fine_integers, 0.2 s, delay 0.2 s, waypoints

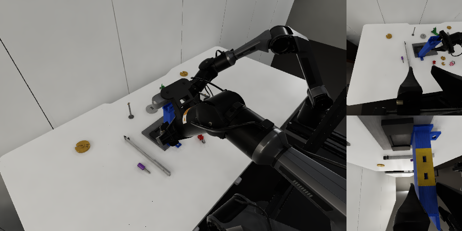R 364 101 147, -1 88 -48, -100 -1 1, 48. L 222 257 289, 64 -9 -76, -10 -99 3, 49. Camera -30 517 686, 50 -52 -69, -72 -69 0
36441,10097,14679,-15698,15737,9441,4762,22249,25671,28921,28877,-1328,10501,4904

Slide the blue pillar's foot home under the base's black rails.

36219,8919,15222,-15887,15682,9364,4816,22226,25634,28977,28856,-1392,10514,4908
